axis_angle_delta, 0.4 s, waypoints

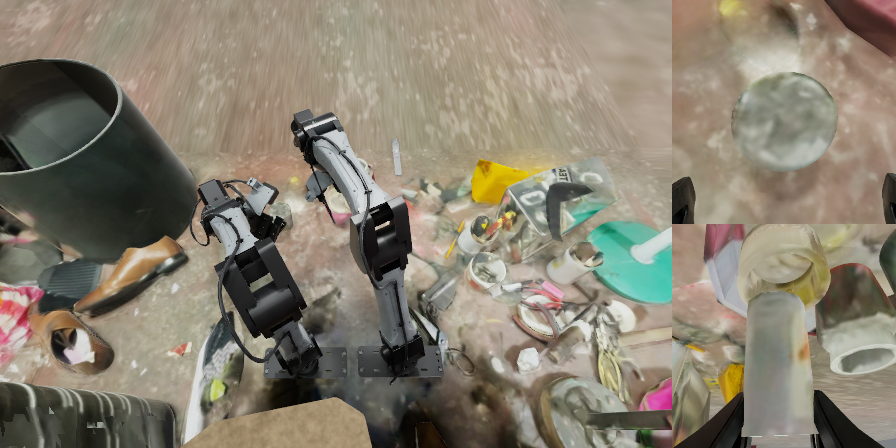R 411 -13 205, 26 -46 -85, 89 44 4, 32. L 354 218 115, 55 -32 -77, -50 -87 0, 91. Camera -123 26 923, 49 1 -87, -1 -100 -2

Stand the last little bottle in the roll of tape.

right position: 1.0 -0.6 -1.5; rotation: -0.90 -0.18 0.39 8.5; gripper: 1.8
left gripper: 9.2
